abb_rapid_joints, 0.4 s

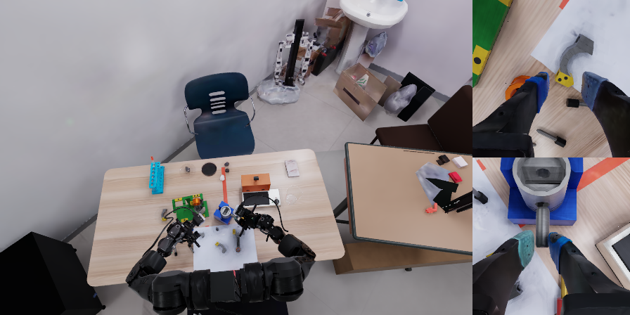R joints 21 30 -52 70 25 22 -17, 308 -49 61, 40 59 -70, 83 -56 0, 12. L joints -19 -42 48 84 -36 -20 55, 258 157 50, 15 -20 -97, -80 -60 0, 28. Camera -42 -37 1251, 50 -3 -87, -11 -99 -2
T_ROB_R: MoveAbsJ [20.9,30.4,-51.7,70.3,25.4,22.1,-17.1], vmax, fine, tool0;
T_ROB_R: g_MoveTo 12.4;
T_ROB_L: MoveAbsJ [-19.2,-42.3,47.8,83.6,-36.3,-20.4,54.6], vmax, fine, tool0;
T_ROB_L: g_MoveTo 28.4;

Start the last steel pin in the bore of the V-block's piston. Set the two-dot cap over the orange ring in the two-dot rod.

T_ROB_R: MoveAbsJ [20.9,30.4,-51.7,70.3,25.4,22.1,-17.2], vmax, fine, tool0;
T_ROB_R: g_MoveTo 0.0;
T_ROB_L: MoveAbsJ [-14.0,-40.2,43.8,88.6,-38.3,-2.4,59.0], vmax, fine, tool0;
T_ROB_L: g_MoveTo 29.0;
